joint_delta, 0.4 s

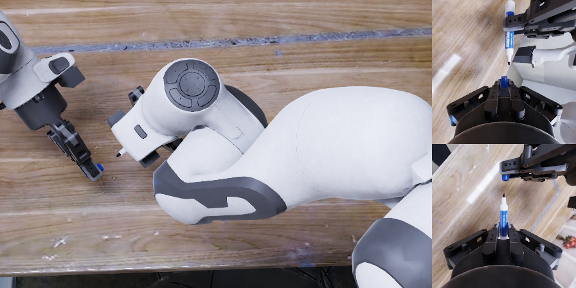R joints 16 22 19 -125 -19 166 -125, 514 139 135, 28 23 -93, 71 60 36, 17. L joints 37 33 -28 -108 -10 94 17, 449 247 124, -59 -50 -64, -49 -41 77, 17. Camera 32 50 1134, 41 -2 -91, -5 -100 0

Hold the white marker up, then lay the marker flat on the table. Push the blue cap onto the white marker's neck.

R500500500500500500500483 L495492493493496505491484
